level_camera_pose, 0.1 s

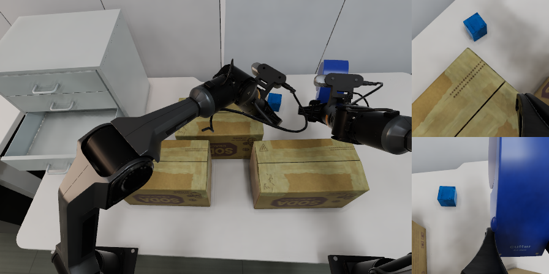R 290 503 388, 24 69 68, 96 -8 -26, 58. L 112 507 395, 36 87 35, 68 1 -74, 0. Camera 705, -6 84 53, 100 8 0
R572626347524569568596492474058 L528627349536587535568501426000

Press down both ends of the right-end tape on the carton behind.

R572626347524569568596492474017 L528633342535589531566500425000
